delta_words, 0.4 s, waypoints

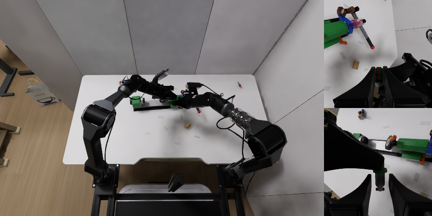R 78 809 445, -57 75 34, 82 48 33, 28. L 62 800 476, 83 56 0, 55 -82 -18, 12. Camera 1012, 0 89 46, 100 0 0

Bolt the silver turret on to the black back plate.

R right 0 tipaway 0 close 28 L down 1 tipaway 1 close 12
